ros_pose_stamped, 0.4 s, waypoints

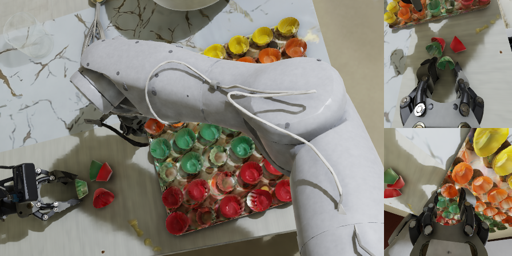R 447 43 42, 5 10 -99, 59 -80 -5, 50. L 353 231 20, 9 -85 -52, -99 -1 -16, 36. Camera 103 -218 874, 34 20 -92, -15 -95 -27
right_pose: {position: {x: 0.4473, y: 0.0426, z: 0.0415}, orientation: {x: -0.949, y: -0.310, z: -0.037, w: 0.040}}
right_gripper: {position: 0.0505}
left_pose: {position: {x: 0.3528, y: 0.2312, z: 0.0197}, orientation: {x: 0.591, y: -0.642, z: 0.392, w: 0.291}}
left_gripper: {position: 0.0357}

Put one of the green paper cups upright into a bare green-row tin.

right_gripper: {position: 0.0522}
left_pose: {position: {x: 0.3527, y: 0.2311, z: 0.0198}, orientation: {x: 0.591, y: -0.642, z: 0.391, w: 0.291}}
left_gripper: {position: 0.0293}
